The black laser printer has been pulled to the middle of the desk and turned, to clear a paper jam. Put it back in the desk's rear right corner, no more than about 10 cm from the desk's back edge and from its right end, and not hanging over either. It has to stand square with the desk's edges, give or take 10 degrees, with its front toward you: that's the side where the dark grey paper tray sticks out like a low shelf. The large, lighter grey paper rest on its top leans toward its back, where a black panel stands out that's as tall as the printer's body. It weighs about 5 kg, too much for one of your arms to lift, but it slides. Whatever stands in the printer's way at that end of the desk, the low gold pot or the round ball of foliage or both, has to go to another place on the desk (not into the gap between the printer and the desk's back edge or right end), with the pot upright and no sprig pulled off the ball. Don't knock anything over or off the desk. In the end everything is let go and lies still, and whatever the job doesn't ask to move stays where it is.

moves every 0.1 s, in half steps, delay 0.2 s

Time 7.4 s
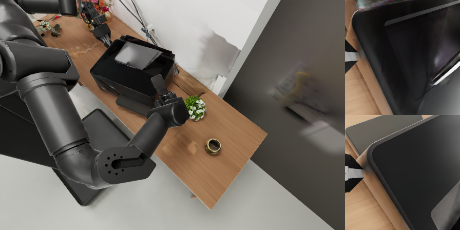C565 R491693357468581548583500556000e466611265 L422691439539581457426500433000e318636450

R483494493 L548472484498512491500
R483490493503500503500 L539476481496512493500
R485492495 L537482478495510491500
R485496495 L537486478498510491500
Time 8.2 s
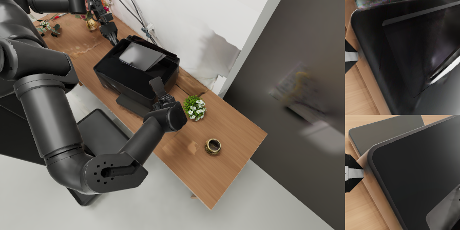C565 R491691353470581550585499553000e461611262 L430690441535581454420500440000e327637452

R485496495 L535478474496510493500
R486498494 L548478467493514493500e543508499
R488494492501500501500 L548478473495512491500
R490494492 L566472462492516488500e558508502
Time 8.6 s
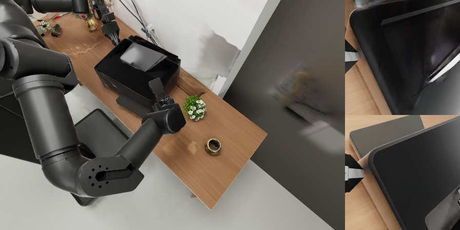C565 R490691351470581550585500552000e459611260 L431690441533582453418499443000e331637453

R490496492501502501500 L555476472496512490500
R490492498 L534480469496512493500
R489490499 L533484468495512494500
R490488501 L530484468493510493500
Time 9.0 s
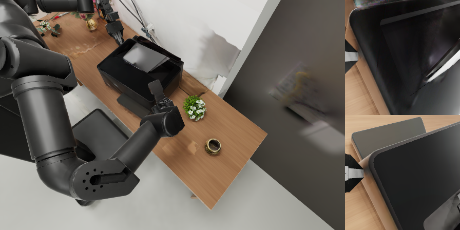C565 R490691349471581550587500550000e457611259 L437688441531581451415500447000e336637454

R490490501501500501500 L530482468495510491500
R490492498 L536482462493512493500e530506495
R490496498 L534482466493510493500
R491496502 L526482466496508493500
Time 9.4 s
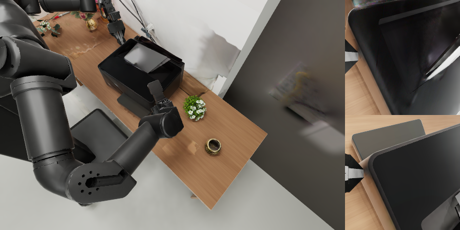C565 R489690347472581551587500549000e455611258 L439688441529581450414500450000e339637454

R491492505 L519480467496506493500
R491490505 L519476467495506494500
R491490505 L519478467493506493500
R500500500500500500500 L500500500500500500500
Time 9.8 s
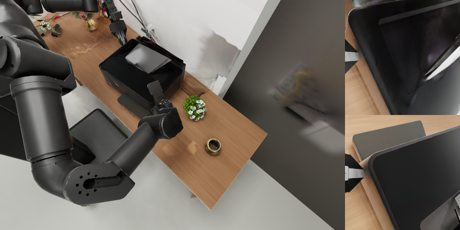C565 R489689347472582551587500549000e454611258 L441688442529582450413500451000e341637454

R500500500 L500500500
L500498497
hold
hold
